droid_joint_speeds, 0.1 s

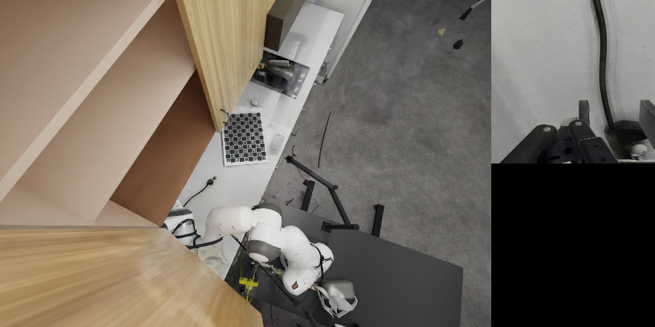R joints 150 -40 -140 -97 -48 135 -24, 731 22 118, 26 -14 -96, -80 52 -29, 45. Camera 317 -65 1337, 10 -28 -96, -94 -35 0

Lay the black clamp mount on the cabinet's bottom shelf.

[-0.05, -0.03, 0.07, 0.00, -0.09, -0.04, 0.05, 0.50]
